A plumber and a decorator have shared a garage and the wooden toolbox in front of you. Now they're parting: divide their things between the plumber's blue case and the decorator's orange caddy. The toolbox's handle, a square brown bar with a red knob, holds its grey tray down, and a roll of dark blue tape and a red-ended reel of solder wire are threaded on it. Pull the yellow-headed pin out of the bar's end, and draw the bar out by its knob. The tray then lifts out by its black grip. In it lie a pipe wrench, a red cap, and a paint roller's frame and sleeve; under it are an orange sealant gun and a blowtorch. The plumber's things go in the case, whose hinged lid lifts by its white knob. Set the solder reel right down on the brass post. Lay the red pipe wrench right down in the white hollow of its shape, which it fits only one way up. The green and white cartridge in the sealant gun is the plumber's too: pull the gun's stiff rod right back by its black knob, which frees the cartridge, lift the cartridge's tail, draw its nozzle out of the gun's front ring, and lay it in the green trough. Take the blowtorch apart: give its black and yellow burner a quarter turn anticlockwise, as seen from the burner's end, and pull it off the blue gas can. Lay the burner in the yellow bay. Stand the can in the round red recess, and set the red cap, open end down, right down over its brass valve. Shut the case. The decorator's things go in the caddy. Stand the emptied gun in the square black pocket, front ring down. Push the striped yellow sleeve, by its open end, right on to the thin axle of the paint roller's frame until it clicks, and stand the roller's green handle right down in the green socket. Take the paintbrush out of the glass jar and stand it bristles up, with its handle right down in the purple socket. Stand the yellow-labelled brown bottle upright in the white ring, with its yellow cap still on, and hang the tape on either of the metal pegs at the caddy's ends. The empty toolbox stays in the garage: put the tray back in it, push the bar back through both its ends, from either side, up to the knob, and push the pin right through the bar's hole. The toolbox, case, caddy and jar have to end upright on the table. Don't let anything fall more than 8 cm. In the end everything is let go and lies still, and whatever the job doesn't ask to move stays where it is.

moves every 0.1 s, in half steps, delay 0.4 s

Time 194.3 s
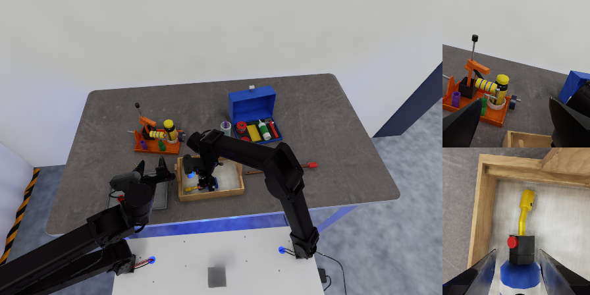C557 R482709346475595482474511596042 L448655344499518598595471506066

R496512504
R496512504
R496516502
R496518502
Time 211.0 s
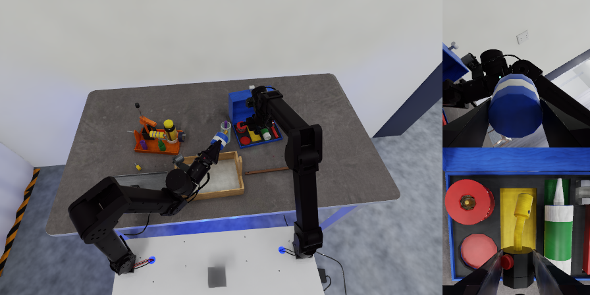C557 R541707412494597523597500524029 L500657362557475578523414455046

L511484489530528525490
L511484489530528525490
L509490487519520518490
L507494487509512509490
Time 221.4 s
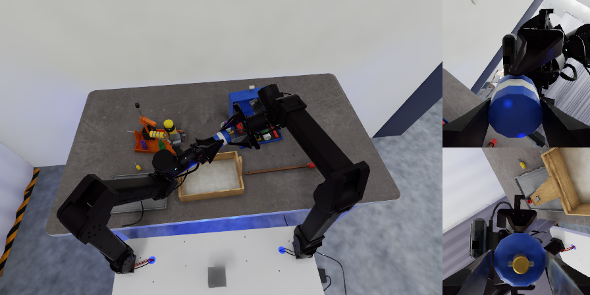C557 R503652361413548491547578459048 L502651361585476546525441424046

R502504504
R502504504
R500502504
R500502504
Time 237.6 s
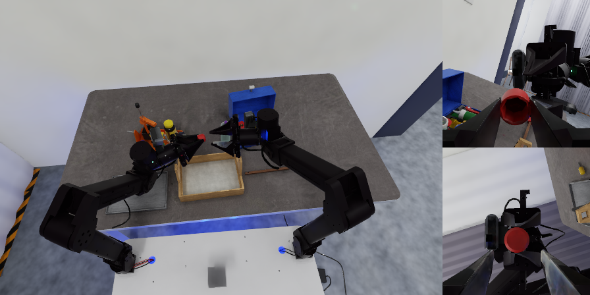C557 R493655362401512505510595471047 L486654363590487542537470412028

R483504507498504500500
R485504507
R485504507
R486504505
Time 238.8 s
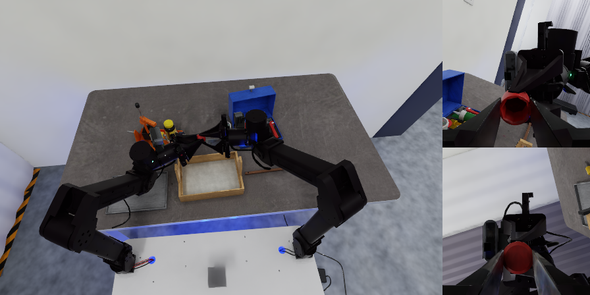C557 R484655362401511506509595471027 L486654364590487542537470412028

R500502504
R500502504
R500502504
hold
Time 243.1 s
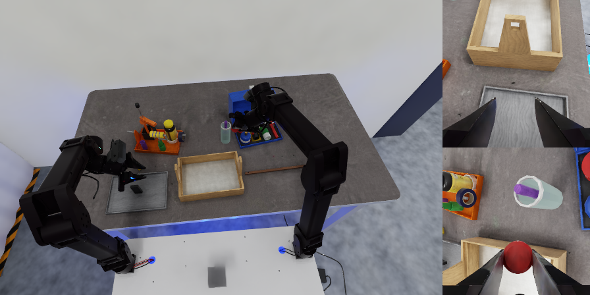C557 R516679391446581523584552514027 L432688347568572513521497402038

R522520526512496475490 L455528484496510526500
R527524532515496469490 L445536481496512530500
R522520526512498475490 L457528484496508524500
R522520526512496475490 L481512490497504510500
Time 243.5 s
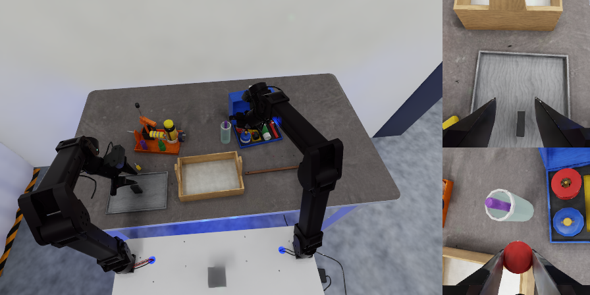C557 R520682395459587529591537518027 L424694344556583509516499401038

R525520532517496469490 L497502494
R520520524512498475490 L500500494
R511528513505498484490 L500500494
R505534508503498492490 L500500494
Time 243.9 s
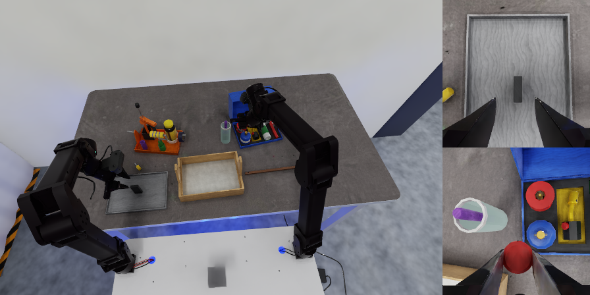C557 R525687401474590536596518523027 L415699342541591505510501401038

R505538508503500492490 L500500494
R503532506502500494490 L500500496
R502518504
R500516502
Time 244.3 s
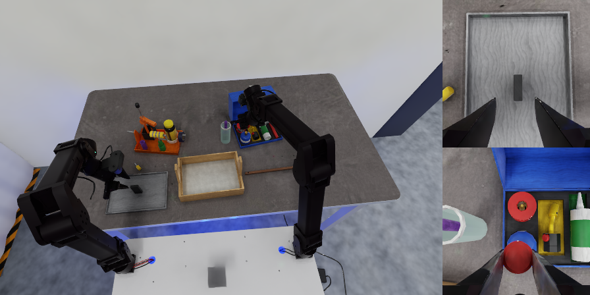C557 R529691405485590542597504526027 L415699342541591505510501400038

R498518500
R498522500
R498522498
R498520498
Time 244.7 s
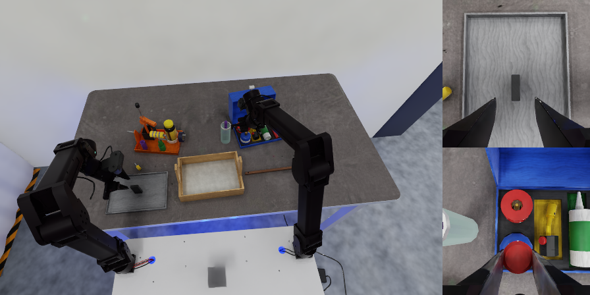C557 R530695406488589543597501526027 L415699341541591504510500400038

R498518500
R498512500
R498508498
R498504498
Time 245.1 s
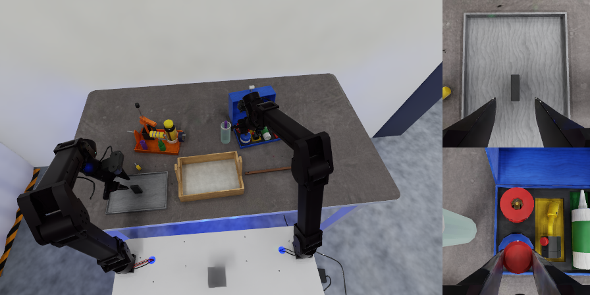C557 R530698406488589543597501526027 L415699341541591504510500400038

R500504498
R498504498
R498504498
R498504498
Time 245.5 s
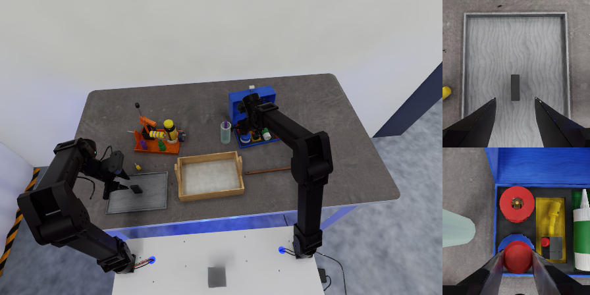C557 R530700406488589543597501526027 L415699341541591504510500400038

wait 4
R500506498 L508518501
R500510498 L516532501
R500510498 L516532503
R498510502 L512526505
R498510502 L510522505
R500512502 L510520503
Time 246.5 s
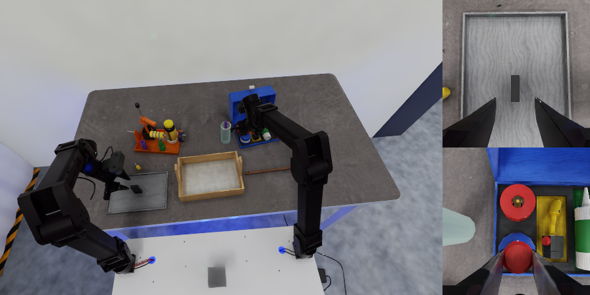C557 R529701406488590542596500526027 L416701341541591503509499400038

R500510500 L510518503
R500506502 L508512503
R500508502 L506510502
R500512502 L508512503
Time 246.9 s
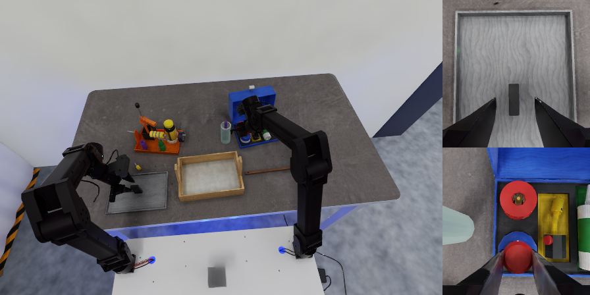C557 R529702405488590542596500526027 L418706341541591503509499400038

R500516502 L508514503
R500512502 L506510502
R500506502 L504504502500500498463
L504502500500500498463
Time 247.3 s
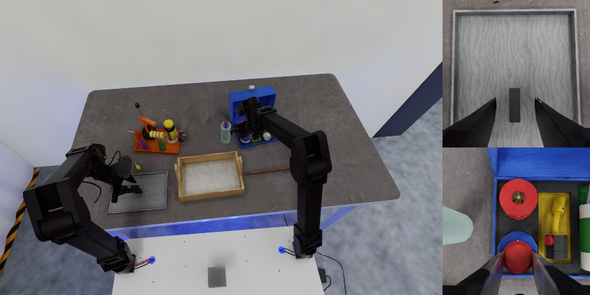C557 R529704405488590542596500526027 L418708342540591504509500400038

L504500500500500498477
L504500500500500498490
L504500500500500498490
L504500500500500498490
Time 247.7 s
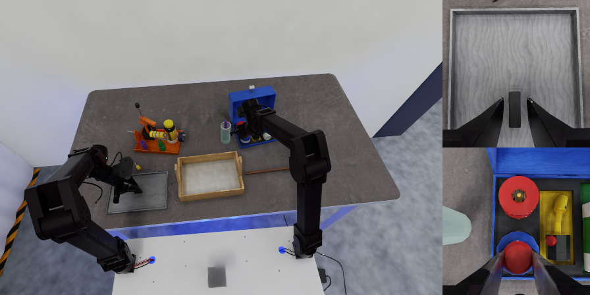C557 R529706405488590542596500526027 L419710342541591503509499400017

L504500500
L504500500
L504500500
hold
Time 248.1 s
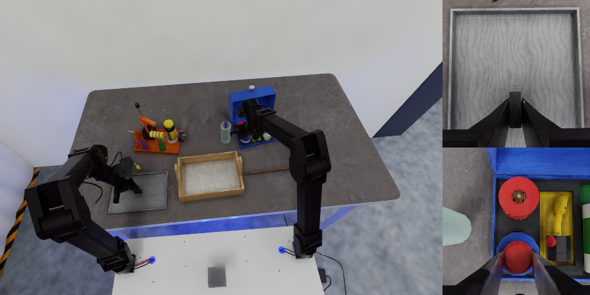C557 R529706406488590543596500526027 L419710342541591503509499400011

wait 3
R500500498500500498514 L504472500
R500500498500500498514 L504444500
R502500498500502498512 L502422500502498498490
L502420498
L504432496500498498490
R501474492 L516418497502498494490
R503450484 L528400500505496492490
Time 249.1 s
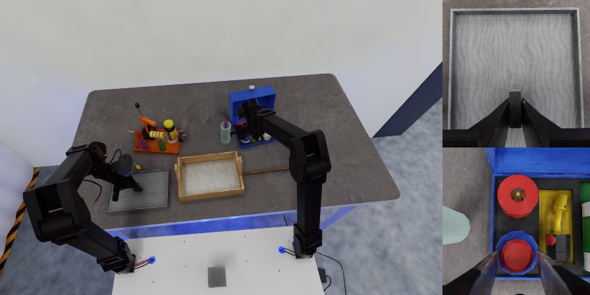C557 R529706405489590543597500526038 L420705342542591503509500400011

R506424476 L550392506505494492490
R506416476 L563398509503494492490
R503420482 L565426509
R503426490 L563448511
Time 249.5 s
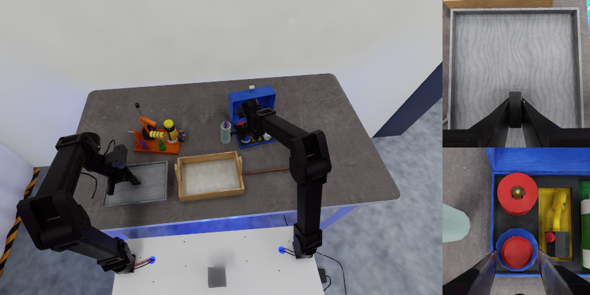C557 R530704404489590542597499526040 L423689343546589507510502401011

R502432494 L559462513498494504490
R502456496 L533476511500494506490
R502480498 L533486515499494508490
R500494498 L547490520499496510490
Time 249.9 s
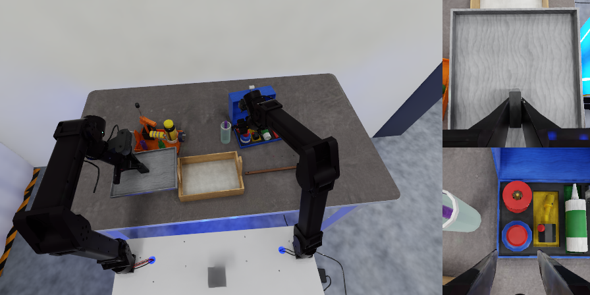C557 R530690401489590543597500526040 L436672345550586509511504401011

R500496500 L564488525501498510490
R500494502 L536492521503494508490
R500496502 L534496523503494508490
R500496502 L546500526501494510490
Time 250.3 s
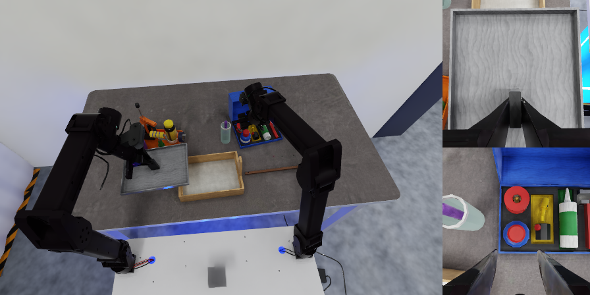C557 R531683400489590543597499526040 L446668347550586507512502401011

R500496502 L566500530501498510490
R500496502 L536500523503496510490
R500496502 L536502523505494508490
L546506526505494510490
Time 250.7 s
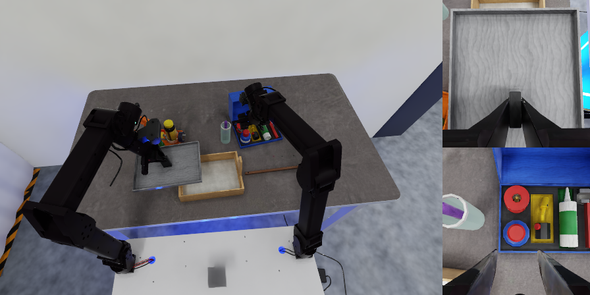C557 R531683400489590542597499526040 L457667349548588505512500401011

L566508530503496508490
L538504525503496506490
L536504525505494506490
L540504525507494507490
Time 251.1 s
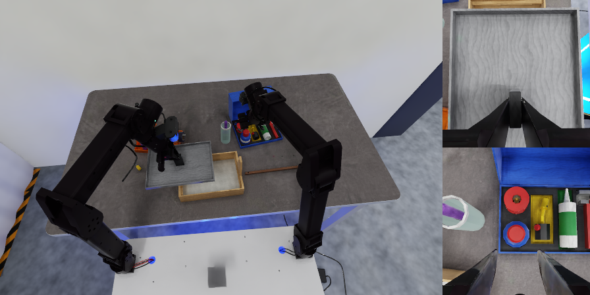C557 R531682400489590543597499525040 L468668351544590503511498401011

L546506524508496505490
L536504525508496505490
L526502524508496505490
L520504522508496503490
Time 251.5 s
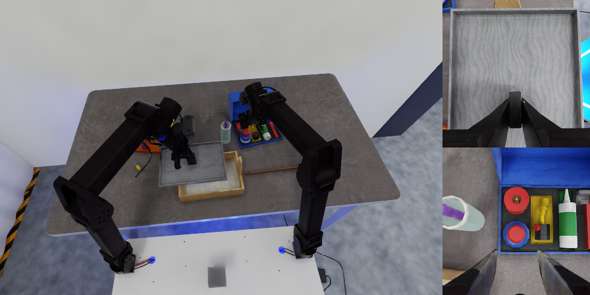C557 R531682401489590543597499525040 L477670353542591502511496401011

L514502519508496503490
L512502521508496503490
L510502519508496503490
L508502519510496501490
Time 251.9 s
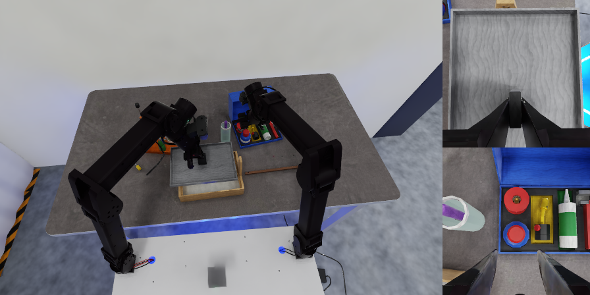C557 R531682401489590543597499525040 L486672354541591501511496401011

L508502521510496501490
L508502519510496501490
L504500518508496503490
L499498518508498503490
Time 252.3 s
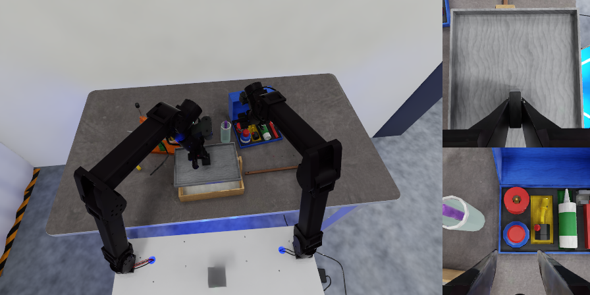C557 R531682401489590543597499525040 L489673355541591501512495401011

L495498518508498503490
L495496518508498503490
L495496518508498503490
L495496516508498503490
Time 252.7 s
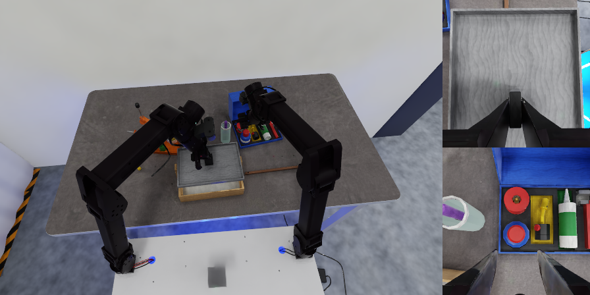C557 R531682401489590543597499525040 L491674355542591501512496401011

L495496514508498503490
L497496510
L500496506
hold
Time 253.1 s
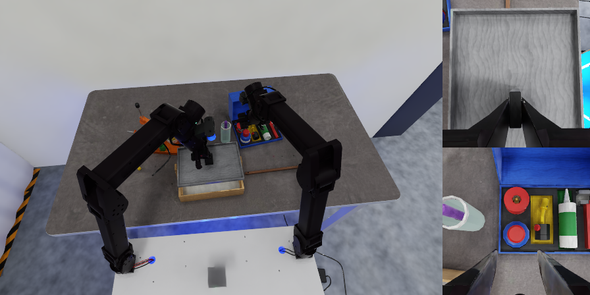C557 R531682401489590543597499525040 L491674356542591502512497401011

hold
hold
hold
L500508498
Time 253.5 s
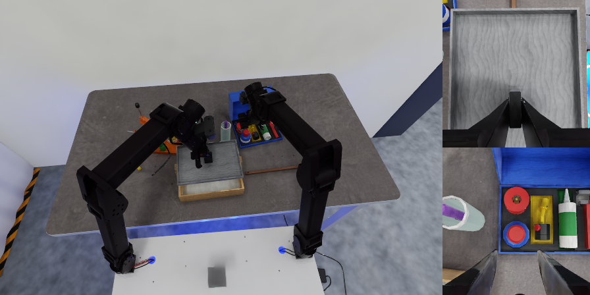C557 R531682401489590543597499525040 L491674357541591505513499401011

L500518498
L500530498
L500536500
L500548500
L500556500
L502540502
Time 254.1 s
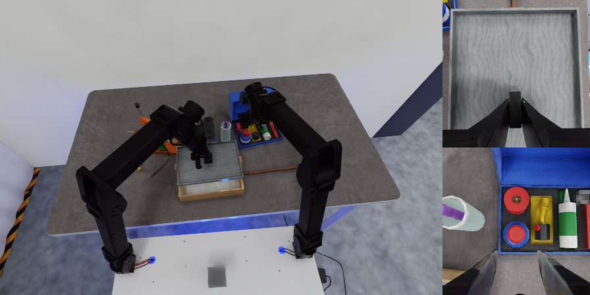C557 R531682401489590543597499525040 L491676357541591505513500401011

L502534504
L502534504
L500538500
L500532500
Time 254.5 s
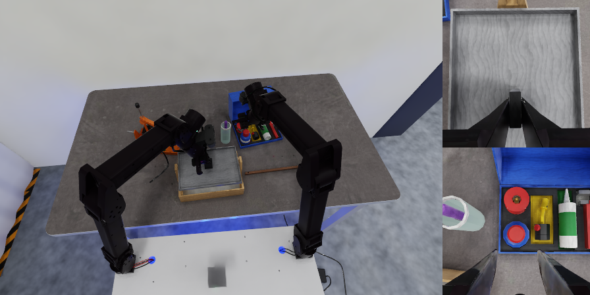C557 R531682401489590543597499525040 L490685357540591504513499401011

L500528500
L500524500
L500522500
L500518500
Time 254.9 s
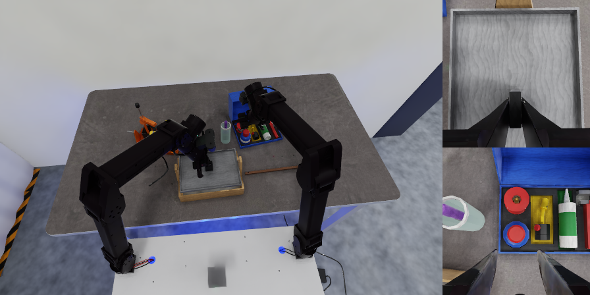C557 R531682401489590543597499525040 L491691357541591505513500401011

L500518500
L500520498
L498520498
L498514498
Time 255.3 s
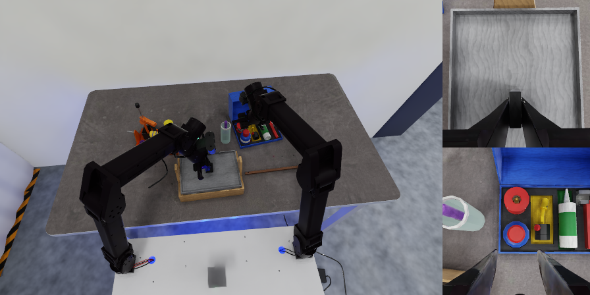C557 R531682401489590543597499525040 L491694357541591506513500401011

L498510498
L498508498
L498508498
L498506498
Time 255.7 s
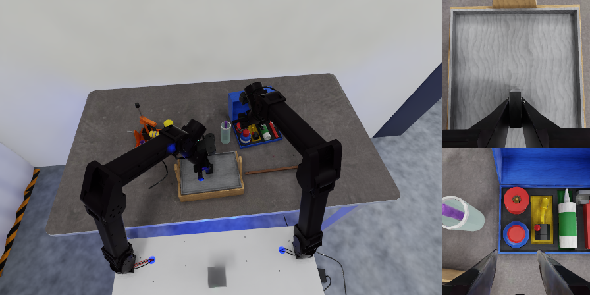C557 R531682401489590543597499525040 L491696357541591506513500401011

L498506498
L498506498
L500506498
L500506498
L500504498
L498504498
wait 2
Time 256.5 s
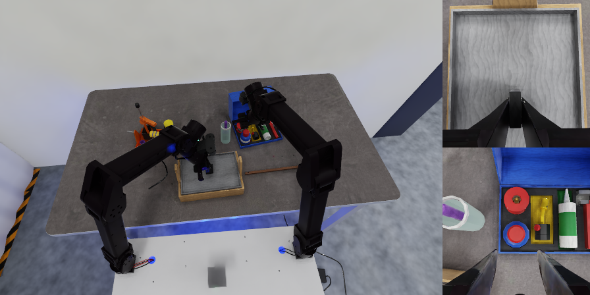C557 R531682401489590543597499525040 L491696357541591506513500401011

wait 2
L498502498500500502520
L498502498500500502520
R470496500506504502500 L490472497500500502516
R442492499512508503500 L484436499
R448494500512506503500 L486442501
R450498500516514503494 L484446501503492486500
R450502502522522504494 L482444501502486478500
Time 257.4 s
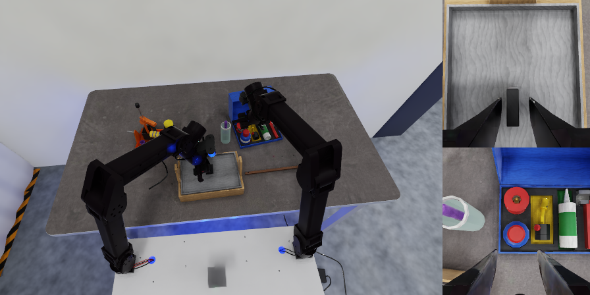C557 R530682401490590543597499525040 L490697357540592504513499401028

R428500498526520504493 L486444505502482470500
R422496502524518506500 L495458508503482466500
R441498505518518505500 L500474506502486472500
R472504504508512503500 L497470510505484468500
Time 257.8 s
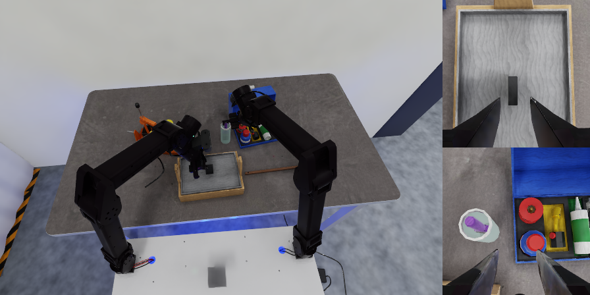C557 R521681400491585552598499519037 L487689356542590506515499401029

R494502503504506500500 L495464510505480464500
R502500504 L493460511505476460500
R500502504 L497458512505476458500
R500504502 L495458512505478458500
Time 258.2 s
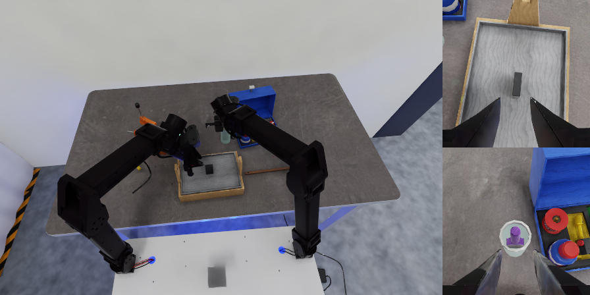C557 R508681399494578562599500510032 L484683357556582511525496403029

R500504502 L495456514507478458500
R498504502 L493456513507478458500
R500504500 L493454513507476458500
L491454511507476458500
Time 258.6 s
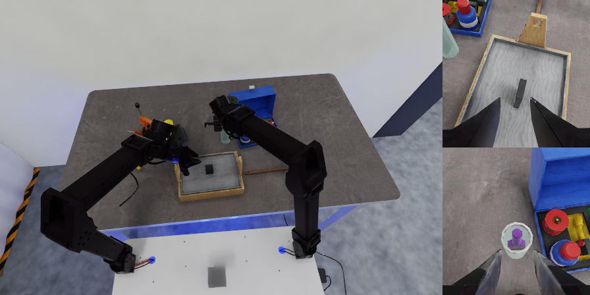C557 R507680400495577564600500508032 L482679357570568522538491408029

L491452511507478458500
L489452513507478458500
L487452513507478458500
L487452511507476458505
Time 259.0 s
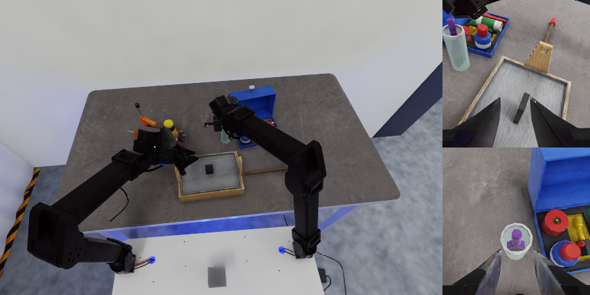C557 R507681400495577564600499508032 L479675359579550534548482414029

L487450511507476458505
L485450513509476459500
L483450513509474461500
L481450512507474460500
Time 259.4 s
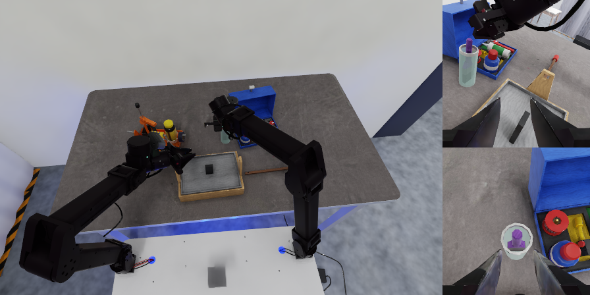C557 R507681400495577564600499508032 L477671360583531547555471421030

L481448510507474458500
L481450508507476458500
L481452508509476459500
L485462507508484473500
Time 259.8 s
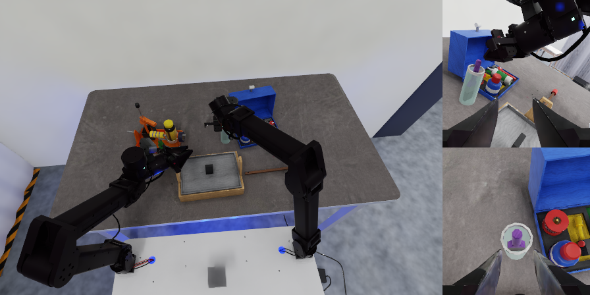C557 R507681400495577564600499508032 L474666361580511559558460429033

L486464505506484474500
L486466503506484474500
L486468503506484472500
L486466503506484472500
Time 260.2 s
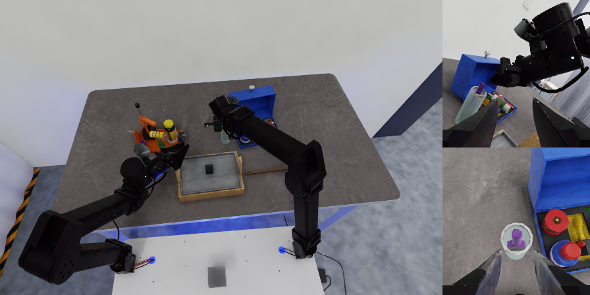C557 R507681400495577564600499508032 L472662362572495569557449436033

L486466503506484472500
L484468503506484474500
L486474503506488480500
L490478501505494486500
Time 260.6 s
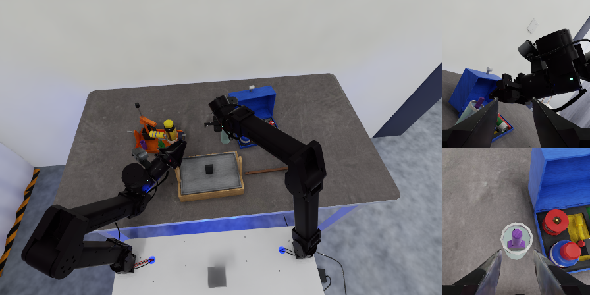C557 R507681400495577564600499508032 L470658363564484575555442440033

L494484500503496492500
L496486498
L496488498
L496490498
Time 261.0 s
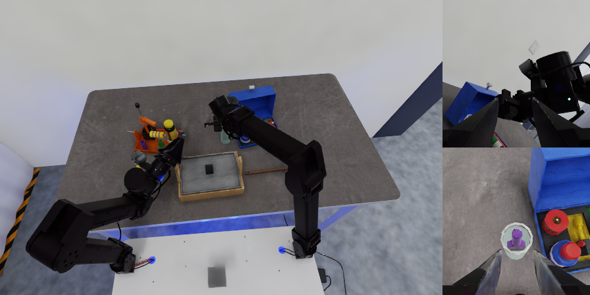C557 R507681400495577564600499508032 L468655364555475580552436444033

L498492498
L498494498
L498496500
hold
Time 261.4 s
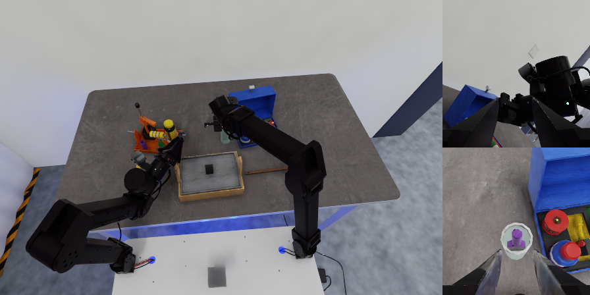C557 R507681400495577564600499508032 L468654364553473580552435444033

hold
R499514514
R498528524
R498532526
R498526522
R494520520
